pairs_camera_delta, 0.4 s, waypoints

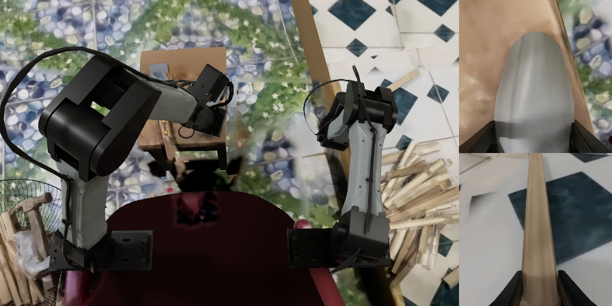R 447 -156 1075, 76 -40 52, 55 82 -17, 24. L -53 -83 864, 14 4 99, 95 29 -14, 51. Camera 912, 0 -26 -96

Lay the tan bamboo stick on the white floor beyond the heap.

R: position x=+8 y=+13 z=+8 rotation rx=-1.3 ry=+2.1 rz=+1.9 grip=-24 | L: position x=+4 y=-12 z=+1 rotation rx=+2.2 ry=-0.1 rz=-0.5 grip=-5
